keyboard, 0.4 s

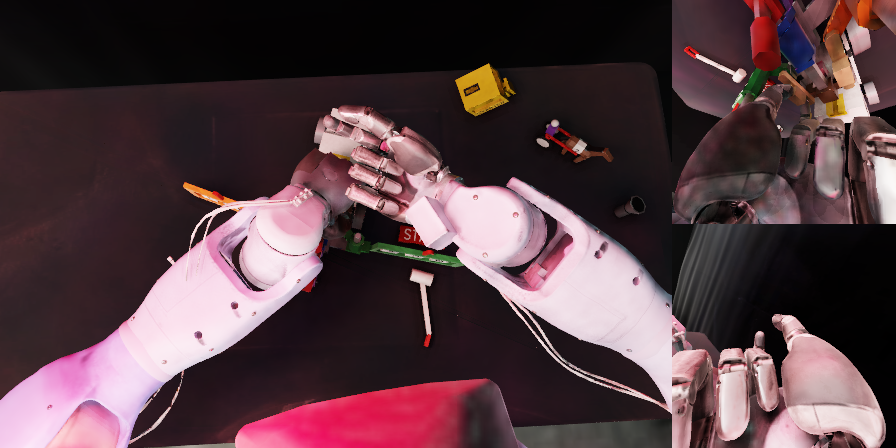R 3 619 249, -81 -45 38, 46 -88 -6, 25, tips -51 -71 199, -47 -104 198, -28 -75 101, -8 -76 93, 11 -84 84. L 18 852 207, 10 99 2, 18 -3 98, 20, tips -46 80 194, -45 109 193, -28 79 97, -7 80 91, 12 87 82. Camera 946, 0 98 20, 100 0 0

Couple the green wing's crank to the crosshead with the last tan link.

R> z2 L> f4 x20
